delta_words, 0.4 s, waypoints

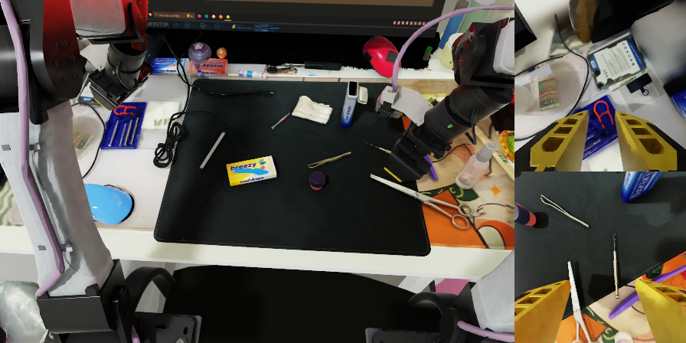R 233 505 391, -32 93 16, 58 6 81, 83. L -307 496 552, -48 83 26, 49 1 87, 34. Camera 544, -3 81 58, 100 4 0

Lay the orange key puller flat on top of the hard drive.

R left 1 up 13 away 16 tipaway 4 ccw 1 tipleft 1 open 1 L down 1 near 1 tipaway 0 close 1
